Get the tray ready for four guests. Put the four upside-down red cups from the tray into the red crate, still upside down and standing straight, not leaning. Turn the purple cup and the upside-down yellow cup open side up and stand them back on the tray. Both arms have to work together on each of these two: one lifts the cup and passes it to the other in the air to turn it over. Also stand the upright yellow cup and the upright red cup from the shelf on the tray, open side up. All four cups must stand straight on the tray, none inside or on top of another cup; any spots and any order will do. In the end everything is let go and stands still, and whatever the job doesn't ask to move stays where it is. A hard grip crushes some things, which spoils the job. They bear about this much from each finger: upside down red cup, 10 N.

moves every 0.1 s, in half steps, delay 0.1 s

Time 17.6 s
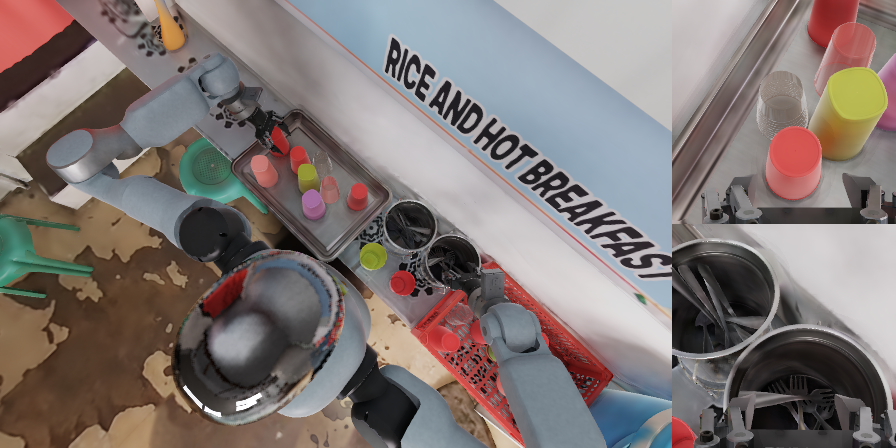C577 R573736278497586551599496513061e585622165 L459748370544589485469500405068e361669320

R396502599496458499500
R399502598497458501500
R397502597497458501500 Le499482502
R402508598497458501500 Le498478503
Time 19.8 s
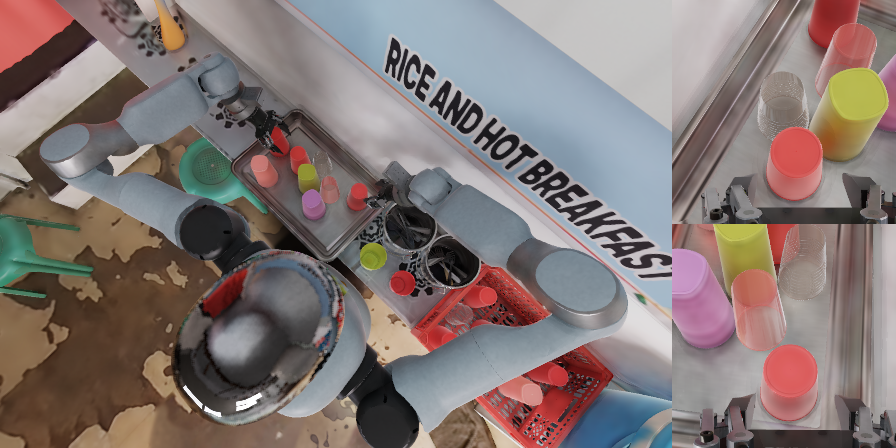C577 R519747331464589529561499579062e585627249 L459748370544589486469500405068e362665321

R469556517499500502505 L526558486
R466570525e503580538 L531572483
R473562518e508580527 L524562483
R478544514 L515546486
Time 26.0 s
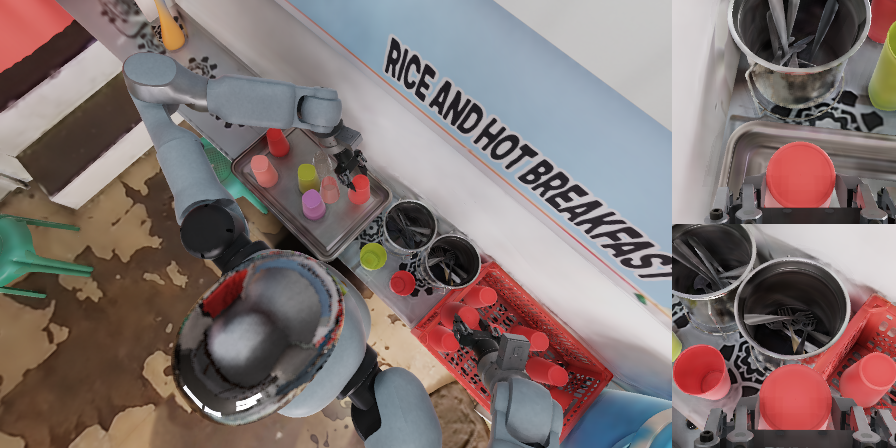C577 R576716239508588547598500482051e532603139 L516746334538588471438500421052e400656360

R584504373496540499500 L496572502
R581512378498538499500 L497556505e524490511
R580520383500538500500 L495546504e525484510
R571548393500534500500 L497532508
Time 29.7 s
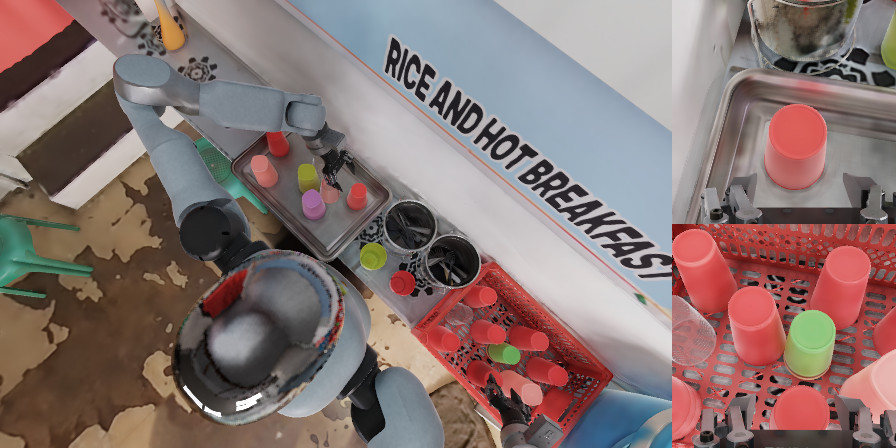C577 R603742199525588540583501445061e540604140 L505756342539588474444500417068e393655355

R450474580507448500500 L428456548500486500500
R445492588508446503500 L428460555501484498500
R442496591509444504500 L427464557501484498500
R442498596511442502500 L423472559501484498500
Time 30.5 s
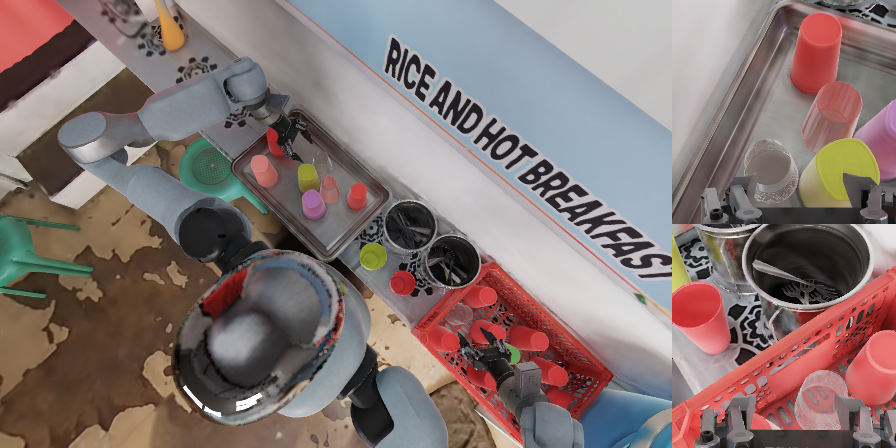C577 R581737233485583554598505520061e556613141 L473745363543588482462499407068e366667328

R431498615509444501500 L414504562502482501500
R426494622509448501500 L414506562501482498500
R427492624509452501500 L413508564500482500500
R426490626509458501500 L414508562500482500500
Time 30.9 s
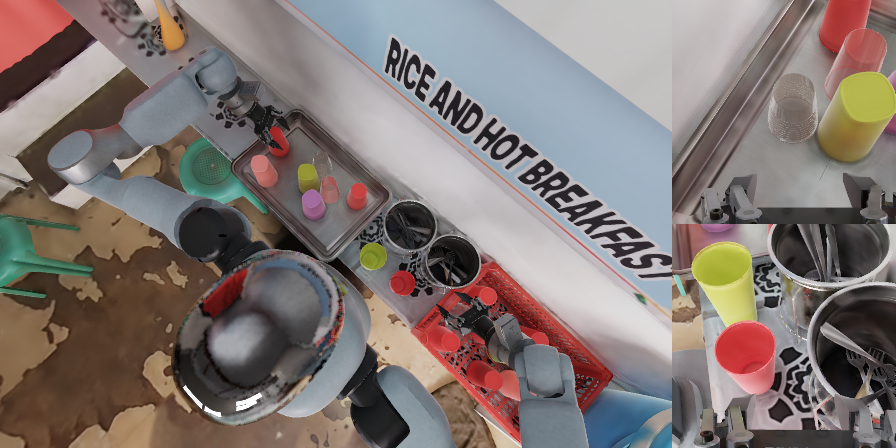C577 R567738254464582546583505556061e573640143 L456746374545588487473500404068e361670319

R427486634511464502500 L419508558500484500500
R421480647512470503500e546738653 L430508549502486501500e492480487
R417476647511474502500e556626669 L443506541502488501500e493474495
R427488624502482497500 L459504528500492500500
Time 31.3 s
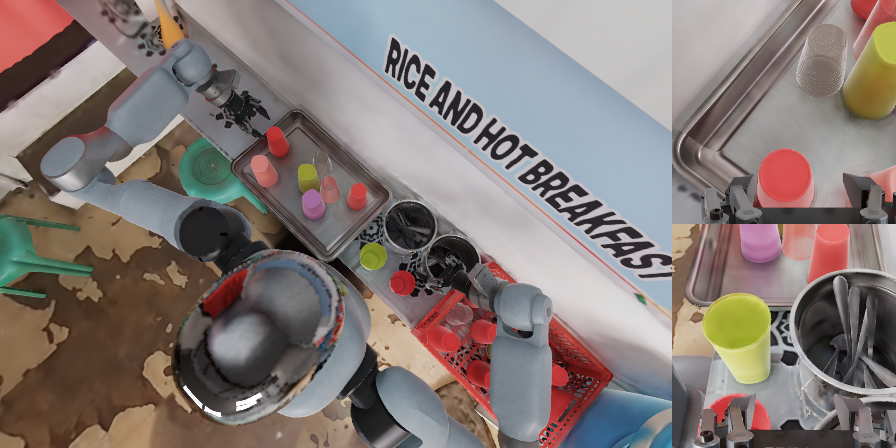C577 R552738278454580539567503574061e585691160 L442747384546588492483500401068e359670315

R425492621501486496500 L470504523
R436506618495494489500e606318657 L485500514
R430516627493498488500e583322687 L494500505
R432534631493500485500e551358702 Le499478504
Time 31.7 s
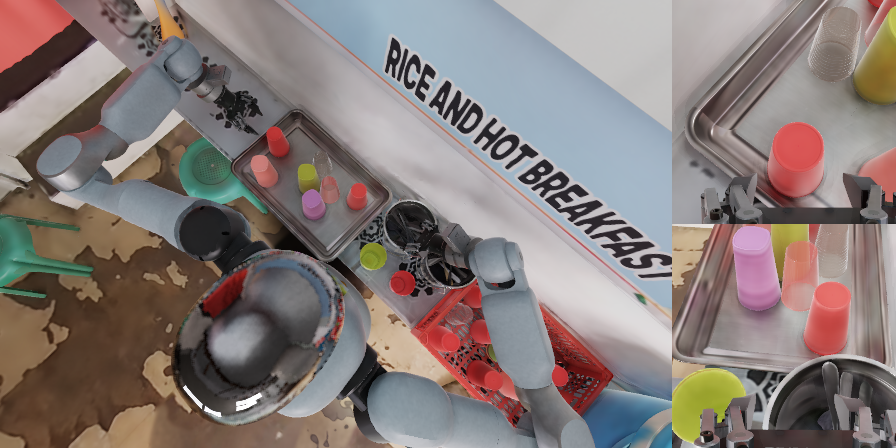C577 R539735297450578537562502579061e598684182 L437748387546588493486500401068e359668315

R439548628493500485500e518408697 Le499474504
R448550600497496491500
R455544583
R466534557
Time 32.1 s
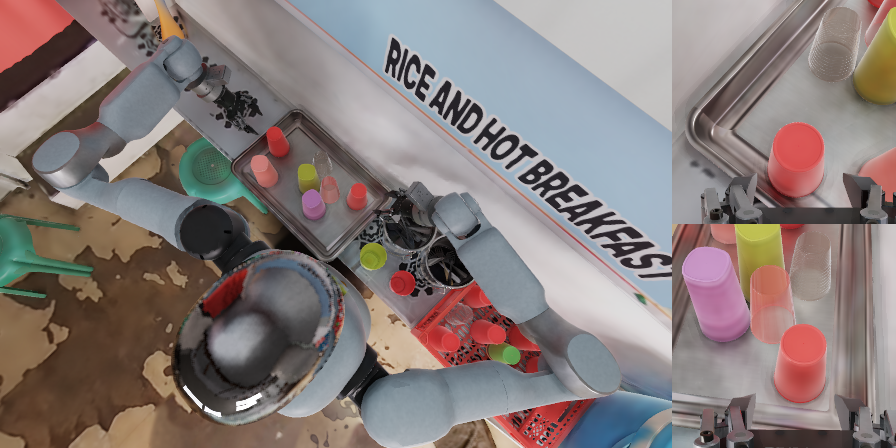C577 R525743323455582535561500579061e603667219 L437748388547588493486500401068e359665315

R475526536e489488551
R490512518e495478525
R501504506 Le501488503
R504498501 Le501488503
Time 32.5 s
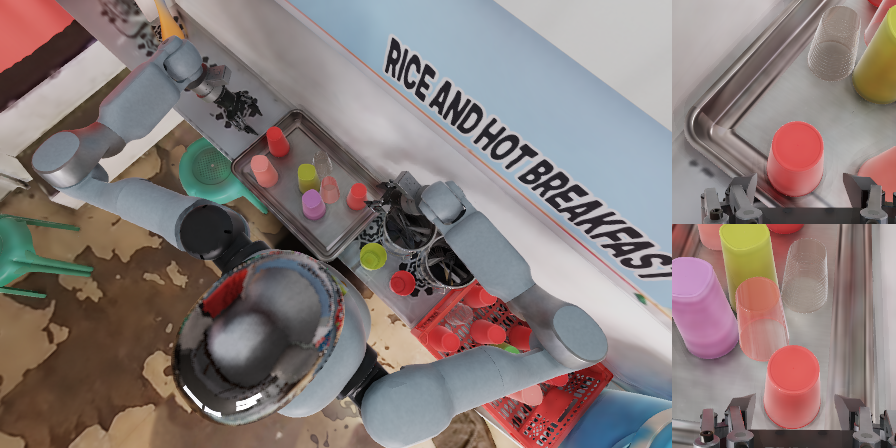C577 R520748329455582535561500579061e601667229 L437748387546588493486500401068e359665315

hold
hold
hold
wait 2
R488514507502500501507 L513516499
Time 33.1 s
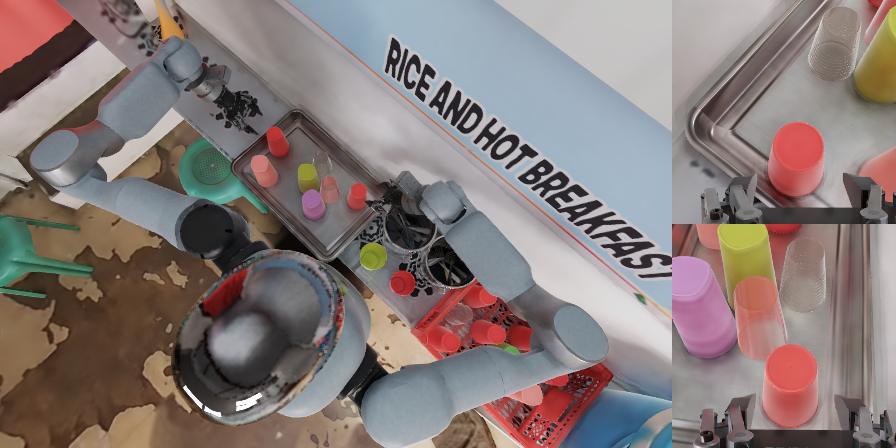C577 R521748329455582535561500579061e601667229 L437748387546588493486500401068e359664316

R477530516502500501507 L525532495
R463554523500500500505e483512549 L536556486
R456568528e477512562 L543570483
R466560521 L535562485
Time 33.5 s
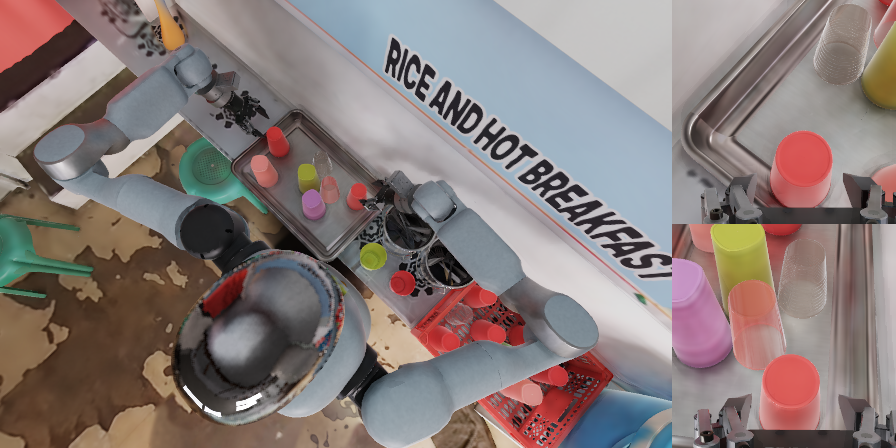C577 R516754333455582536562499579067e599669234 L443755387547588494486501401068e360663319

R477544516 L522544489
R489522509e491496523 L511522495
R495508504e495488514 L503508499
hold
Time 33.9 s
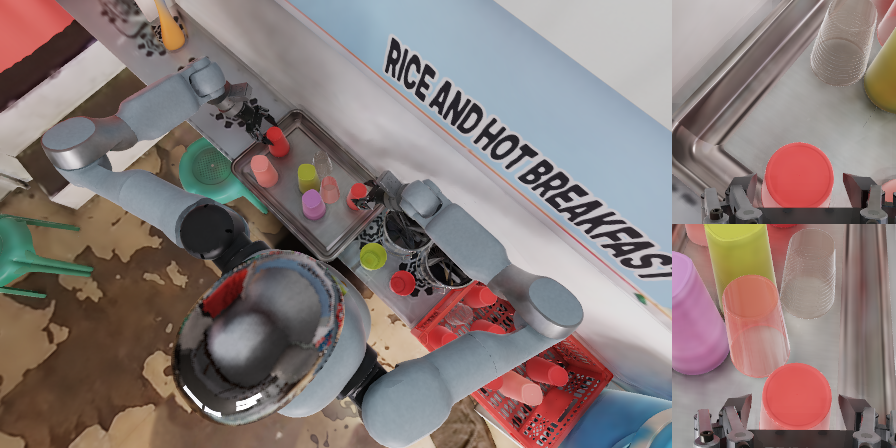C577 R512761336455582535561500579067e596671240 L447763386546588493485500401068e362663323

hold
hold
hold
R499502502500500500482 L499502497500498500481
R499504502500500500482 L501502498500498500481
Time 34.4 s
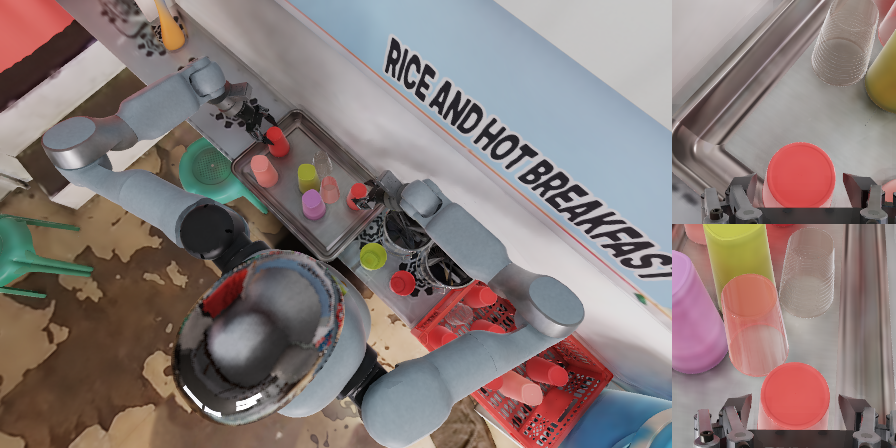C577 R512761336455582535561500579065e596670241 L447763386546588493486500401066e362663323

R499502502500500500486e498480511 L501502498499500502486
R498502499e498480511
hold
hold
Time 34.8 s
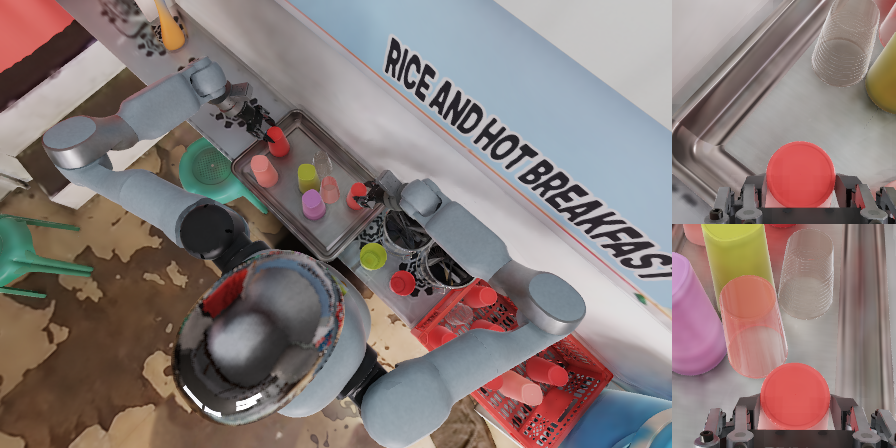C577 R511762336455582535561500579052e596668242 L447763386546588493486500401051e362663323

hold
hold
R501486498 L498486499
R501470498 L498470499
R499436502 L502442501
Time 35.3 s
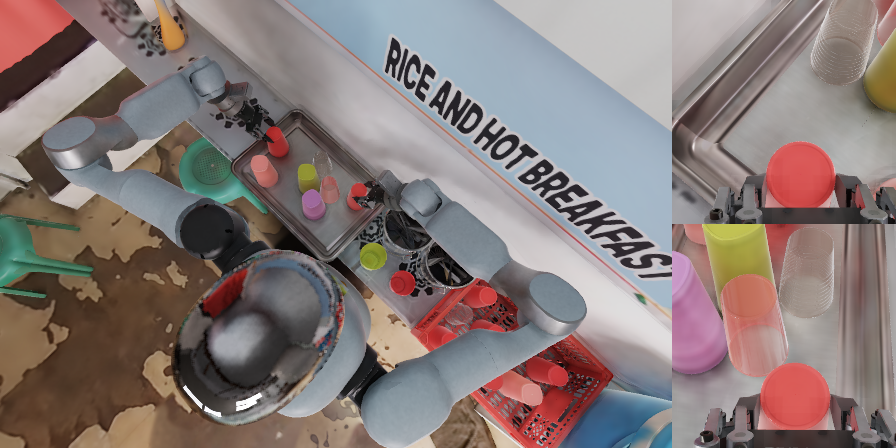C577 R512761336455582535562500579052e596666242 L447762385545589493486499401051e362663323

R497410505e503422499 L505422503
R498384506e502406497 L507398505
R502376504 L506386502
R498386503 L507394505
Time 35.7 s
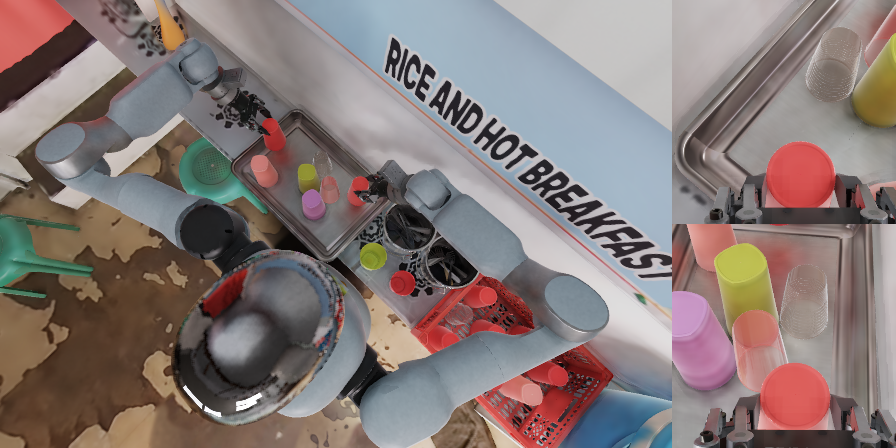C577 R512743336455582535562501579052e597654241 L446746385545589492486498401051e361664319

R497400505 L507410505
R499430502e492434494 L503438502
R498448503e487432498 L503456502
R502478501 L502480501e498484496
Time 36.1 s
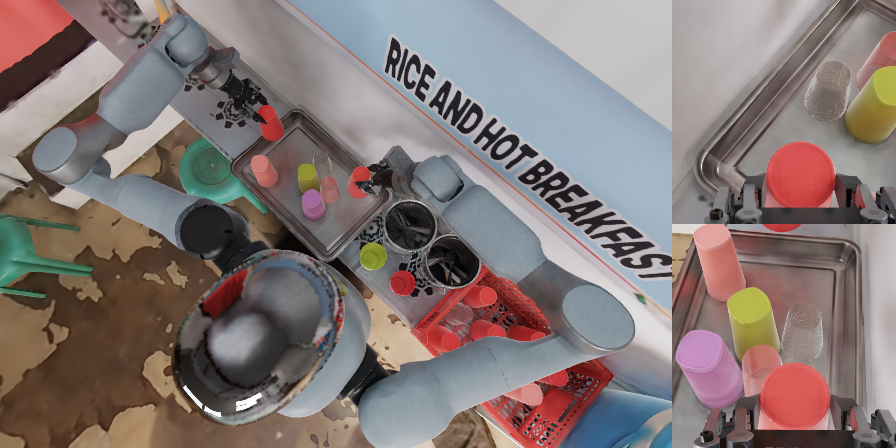C577 R512726336455582535562500579052e597643239 L447730385546589493486499401051e360664318

R497492501 L503492502e498484496
R497498498
R496498499
R496498499 L503496499
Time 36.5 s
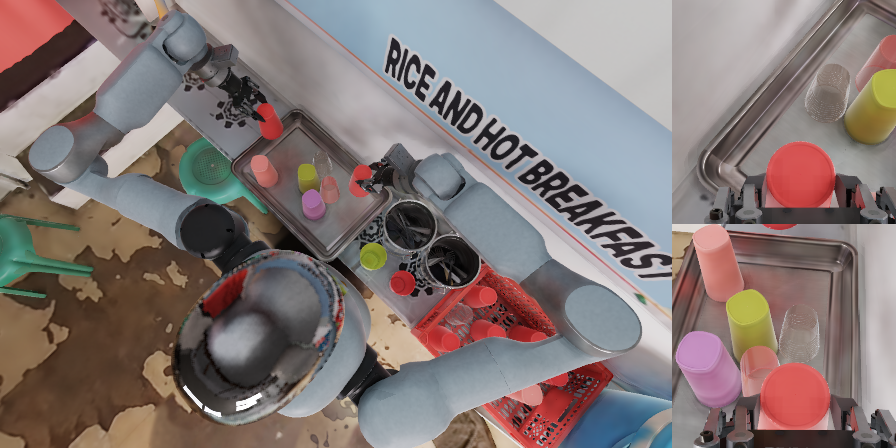C577 R512725336455582535562500579052e596639239 L447729386546589493486499401051e360662318

L503498499
L502498501
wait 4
R507486493500504500500 L510498492499504497500
R515472489500506500500 L520496485501508496500
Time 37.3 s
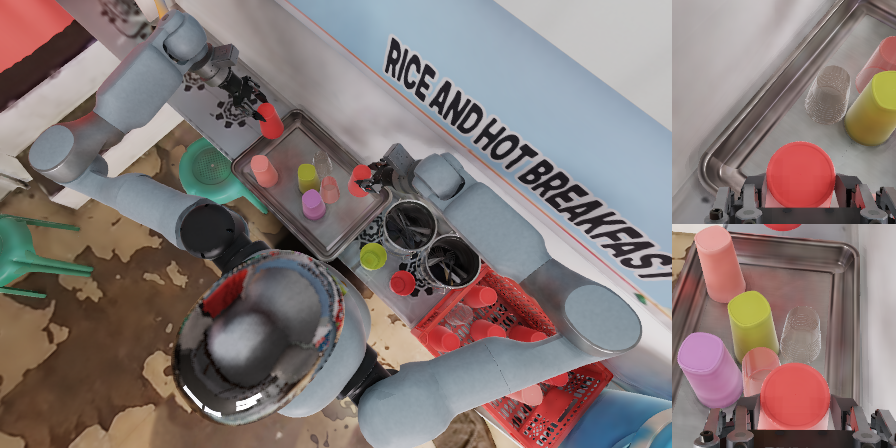C577 R512724336455582535562500579052e596638237 L447728385546588493486500401051e360662319

R545468466504518501500e517468429 L536494472499516494500
R571476447506530502500e526472392 L550492462497522491500
R591492420506538502500 L567490449495528489500
R595498410505540503500 L576490443496532488500
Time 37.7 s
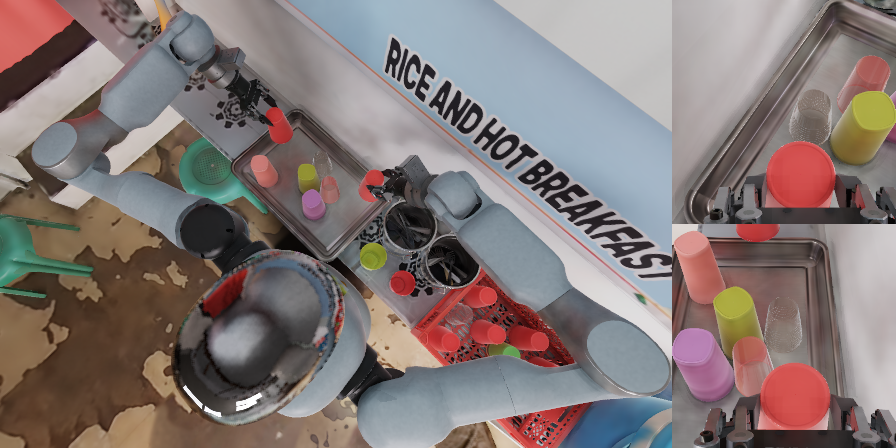C577 R520719330459581543571499570052e599634226 L454727381549586488476500403051e361662320

R597502404505542503500 L586490435496536488500
R599500408507542505500 L583492436495536489500
R598500407507542505500 L586496435497534493500
R599500408505544503500 L583500436500528500500
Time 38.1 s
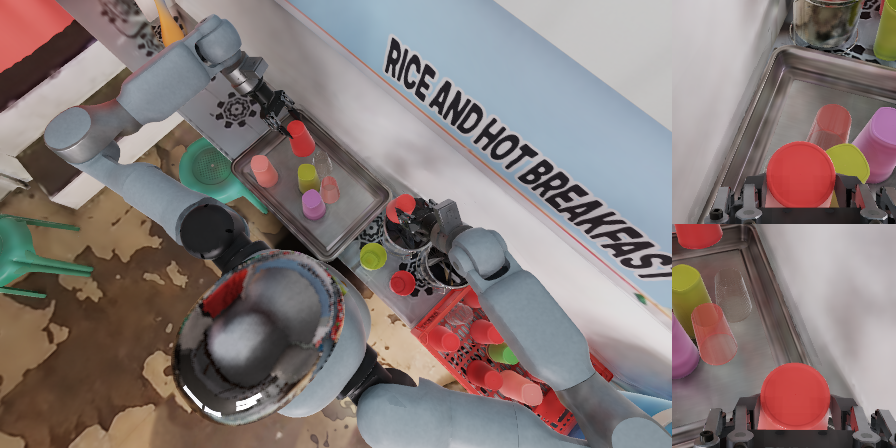C577 R543719311475577558590497543052e601640189 L472724367551581471451500413051e366661330

R598500407502544504500e448542338 L585500432502520504500
R598500410502544504500e433552347 L585500432504514505500
R602498412503544502500 L585500432505510506500
R602500412502544504500 L585500432505508506500
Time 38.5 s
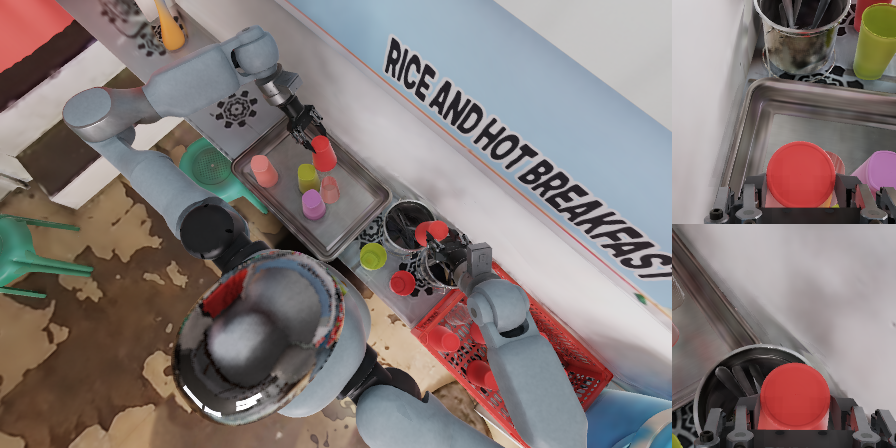C577 R563719293492576565599499513052e591648159 L489725355545583467441500419051e375660340

R594498419501542503500 L581502434505506506500
R572496440501530503500e439452441 L546500461504504505500
R591494424501540503500e410286487 L546502461504502505500
R616496405493550503500e384162571 L555522462505500506500
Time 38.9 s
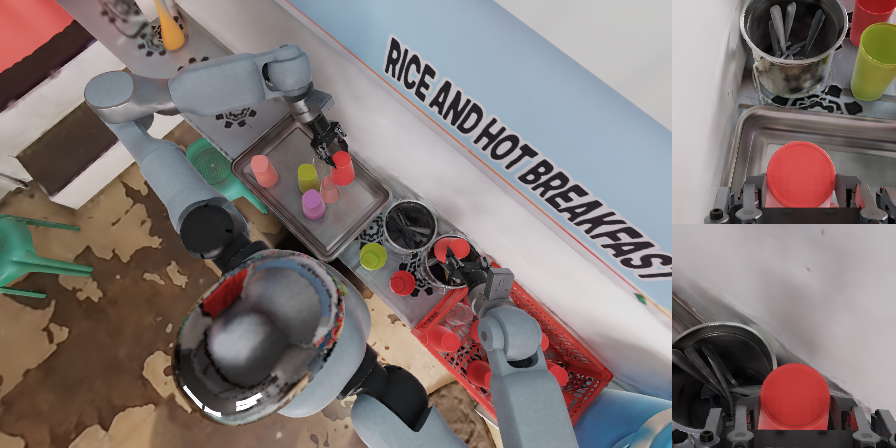C577 R574720284502576565600501496052e580643147 L503725345541586468439499421051e384658349

R617496408491548499500e385188586 L536520464503504502500
R609496422490536490500e409300566 L505512486
R554500460492514490500
R503502495
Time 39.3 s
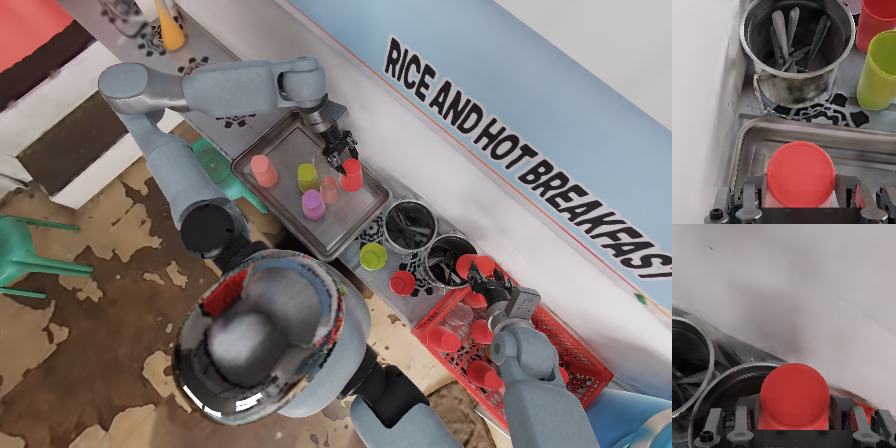C577 R589719272516578561597500475052e567604157 L509727340539587469438500421051e390657354

hold
hold
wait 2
R508500496499508502500 L504512498
R514500490499516502500 L508524496
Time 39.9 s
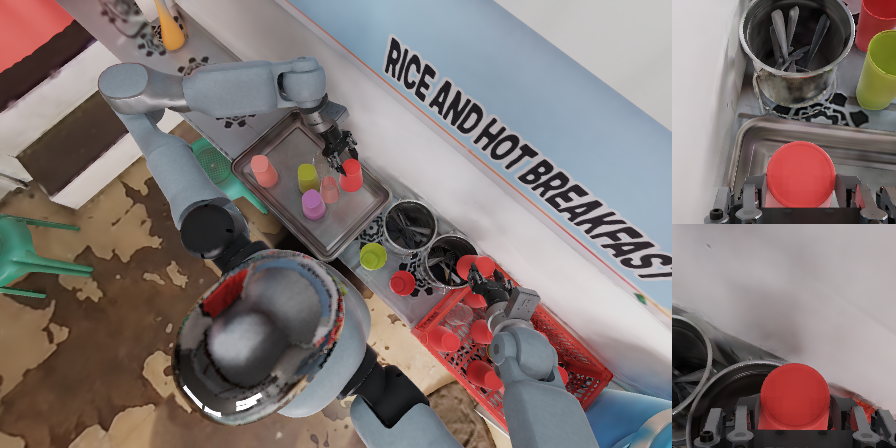C577 R589719272517578560596500473052e566604157 L509728340539587470439500421051e390657354

R522500481497528501500 L513548487501500503500
R529500476496538502500 L517564485
R537500467496546502500 L519584479502500504500
R546500461496550502500 L522594479e547490527
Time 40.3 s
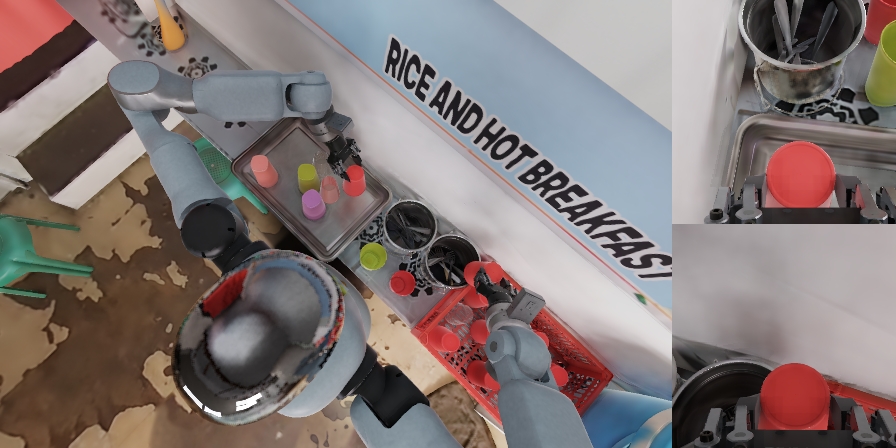C577 R596719267529580553587501451052e566603157 L512738339539587471439501421051e394658356

R550502455496552502500 L517590478501502506500e550486527
R556502451496554502500 L511582491
R560502444496554502500 L508562498
R569502438497554501500 L500554500
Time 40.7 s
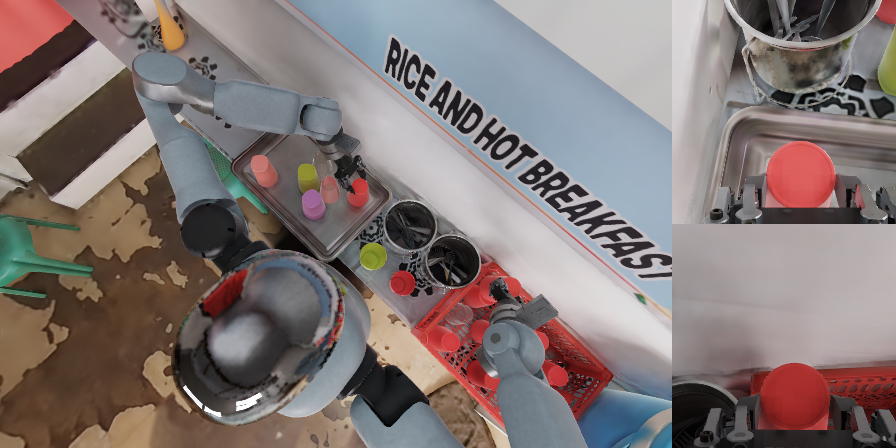C577 R607720257545582535561501421052e566603158 L516755335537589472438501421051e403657361

R578504432498554499500 L502538504e520484509
R581508427500554500500e526542479 L499532502e523478509
R571532435500546500500e544568474 L498514506
R558556450502538501500 L498504506
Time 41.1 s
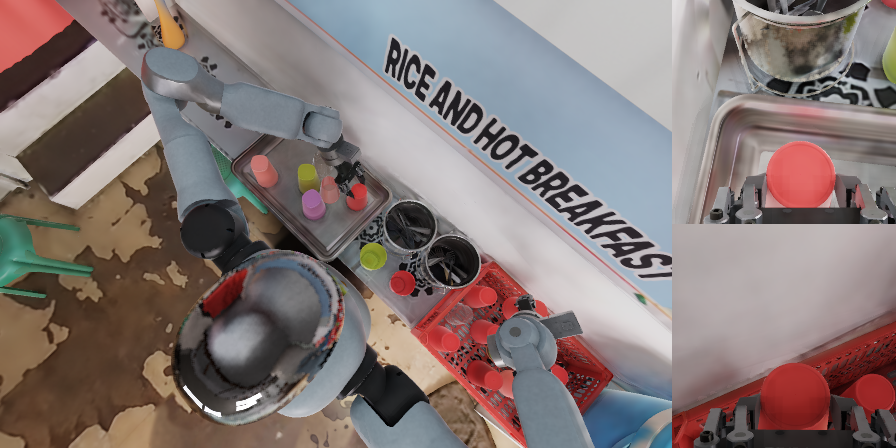C577 R622721242555582514527499404052e571607159 L516763334537589471438500421051e406656362

R533592469501524503500 L501500506
R519612486501512503500e571596510 L501500506
R502624494e569606509 L501500506e508482503
R497622498 L502500504e511480502
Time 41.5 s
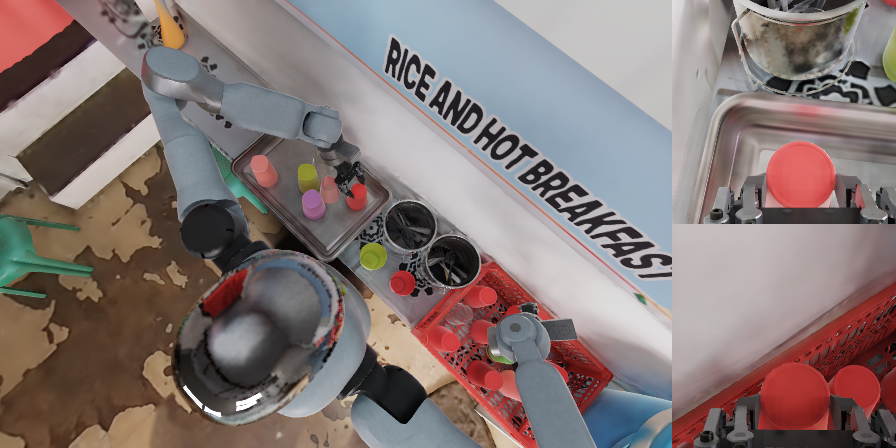C577 R629739237557582507513500401052e582621160 L516763334536589471438500421051e407655362

R496600499 L501500506
R497582498
R501556498e524536521
R499544497e517530514
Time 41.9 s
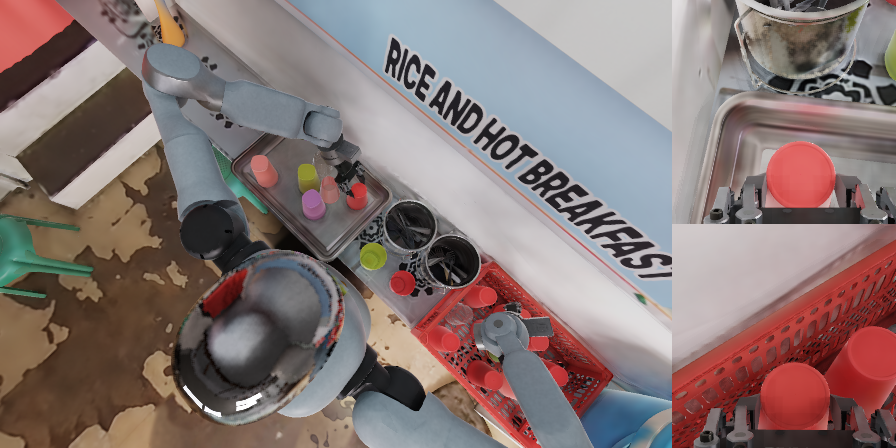C577 R629757237556583507512500401052e591632165 L516763335536589472438500421051e408654363

R501522498
R501510498
hold
hold
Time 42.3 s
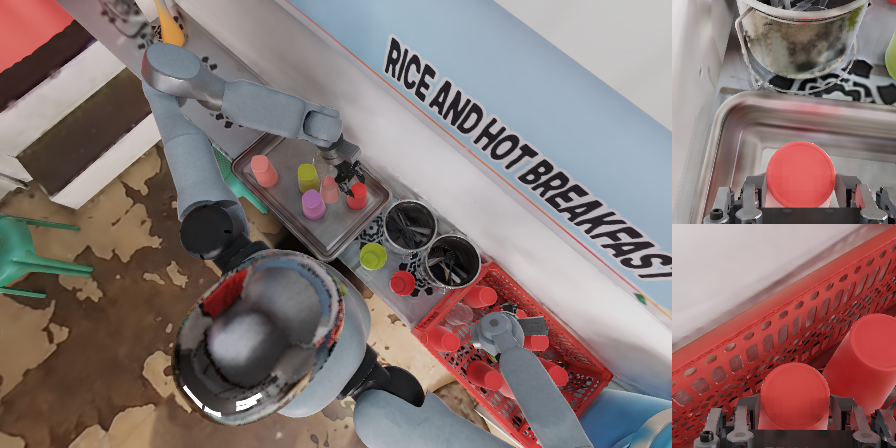C577 R629761237556583506512500401052e593635167 L516763335536589472438500421051e408653363

hold
R502500501501500498510 L501500498500500500518
R500500500500500500510 L501500498500500500518
R498502499500500500508 L498500499500500500513
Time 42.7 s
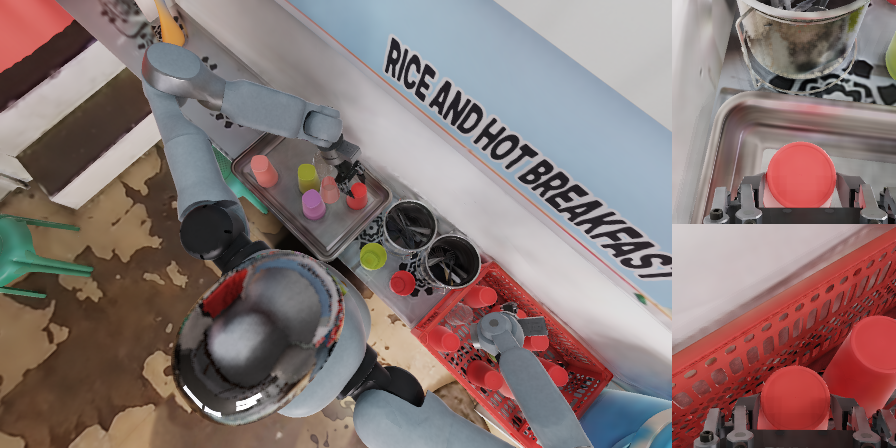C577 R629761237556582507512500401056e593635167 L516763335536589472439500421060e408653363

hold
hold
hold
hold
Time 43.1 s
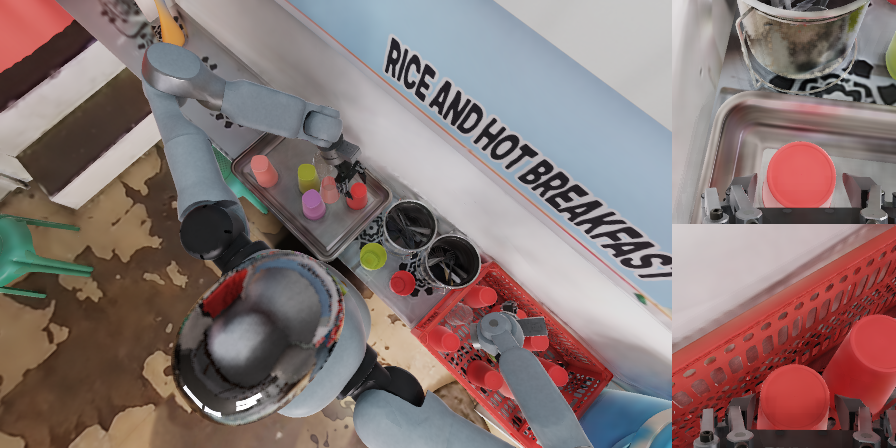C577 R629761237556582507512500401061e593635166 L516763335536589472439500421068e407653363

R499482502 L494490501
R499464502 L489480502
R498428503 L478462507500498500500
R498404503500498500500 L472448510500496500500
R480402525501486498500e453494431 L462432513500496500500
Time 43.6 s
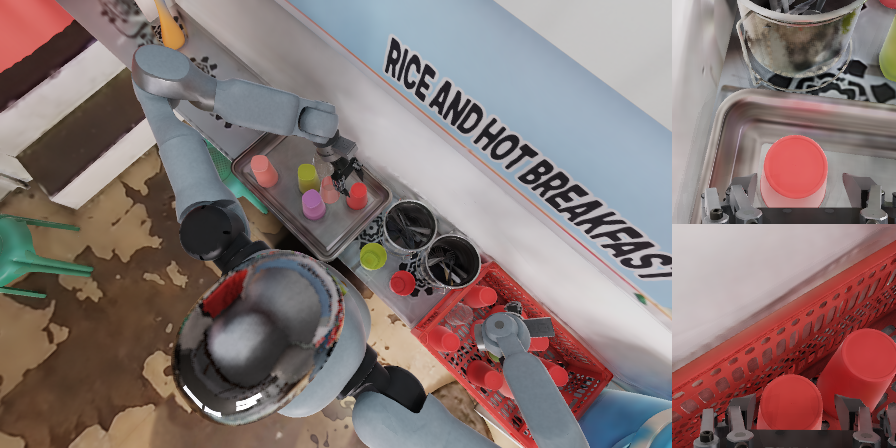C577 R629752237556583506512499401061e589633161 L512758336536589472440500420068e402653360

R465412541501474498500e457498442 L454422514501496498500
R434446561504460501500 L448418520499494497500
R420468574503450499500 L440422520499494497500
R408492575500446500500 L439440526501492498500
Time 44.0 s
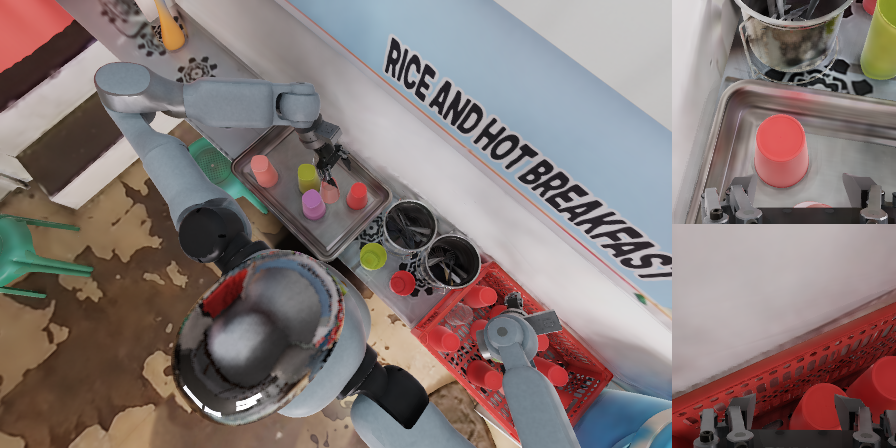C577 R620737246553582519534500406061e582631153 L501743340537589473443499418068e386656351

R407496579500444500500 L437458525501492498500
R404502577499444502500 L431482526501492498500
R405502578498442499500 L426498530501492498500
R405502578498442499500e524494539 L422514529498492499500
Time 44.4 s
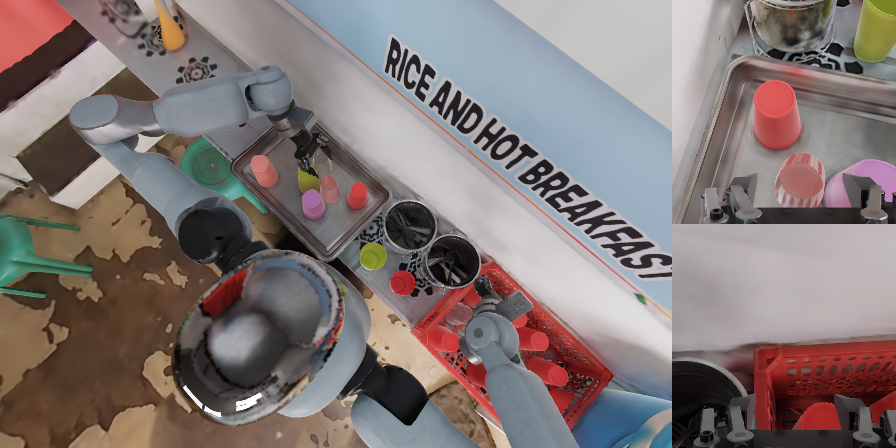C577 R601736263542582539568500427061e584627157 L487737345539589476447500415068e372664337

R404502577497444501500e528494548 L418522531498490499500
R405500578499444502500 L426524530500490500500
R405502578500442500500 L441522525500492500500
R411502577498444499500 L462516517
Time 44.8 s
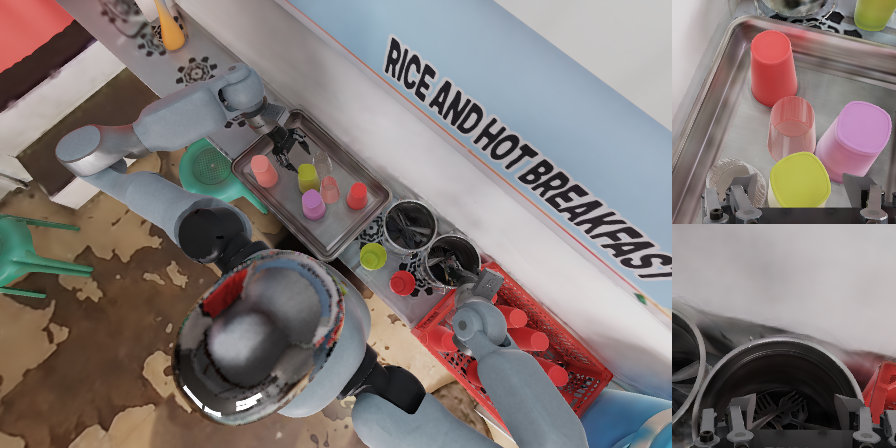C577 R581736279522582552592500460061e589625168 L472741351541588478452500412068e364671324

R411504577498444499500 L472512512
R413502581499442497500e529500588 L485504507e493478493
R412502578498444499500e528510587 L492502504e496472499
R412500583500446500500
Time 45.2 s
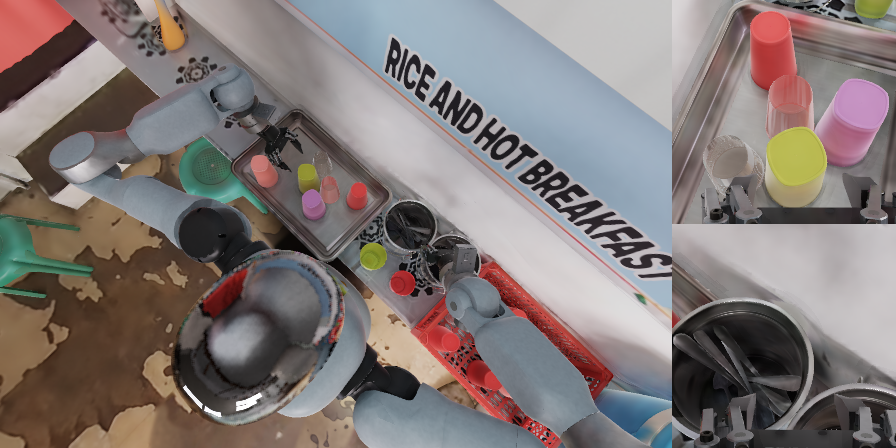C577 R562737294500582557600500500061e594621186 L468743352541588478453500412068e362671320

R414500584501444498500
R415508582501444498500e512512613
R415512582501444498500e509526615
R412522583500444500500 Le498478503
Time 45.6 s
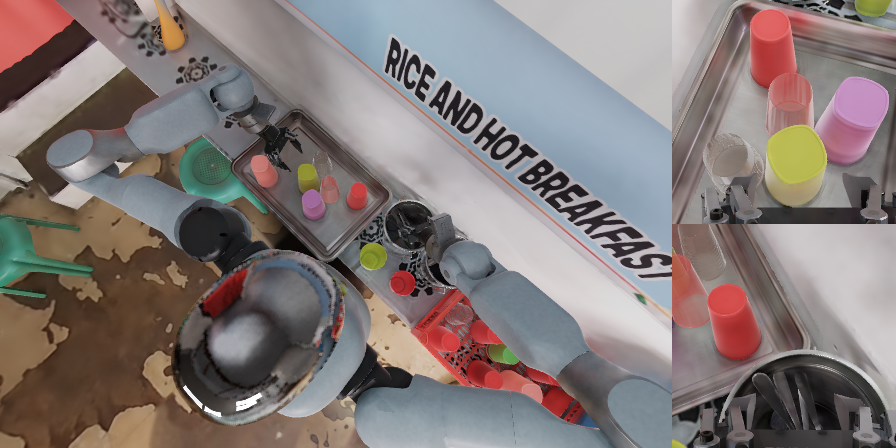C577 R543737310477582552592500540061e596622208 L467743353541588478453500412068e362669320

R412530585500444500500 Le498476503
R425538577500452500500e487544622
R435542570501458498500e486556605
R454534549500472500500
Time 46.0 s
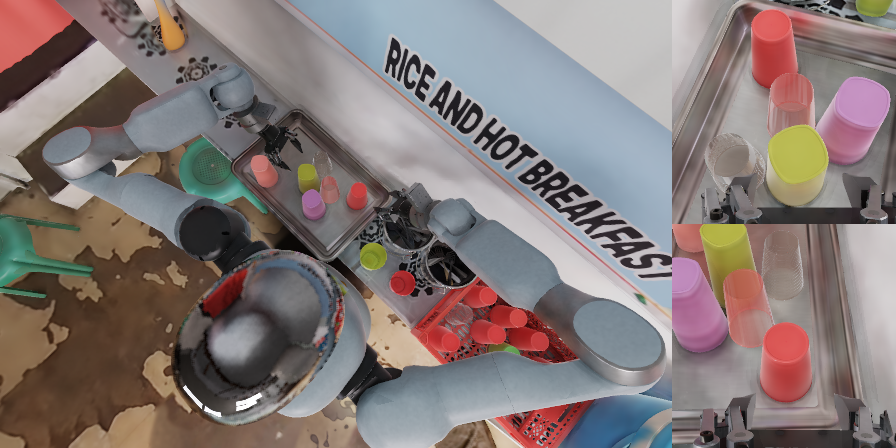C577 R526744324459582540570500572061e595628231 L468742353541588478453500412068e361666321

R470524537500482500500
R489512519501492498500 Le499482502
R496504509e502512504 Le499484502
Re505510496
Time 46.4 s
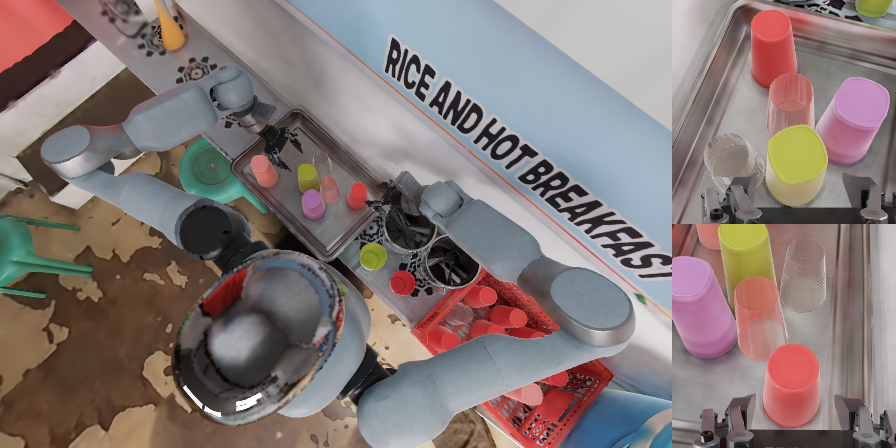C577 R520748329455582535561499579061e593633241 L467743353541588478453500412068e361665321

hold
hold
hold
R490514508500500500507 L508516496500500500511
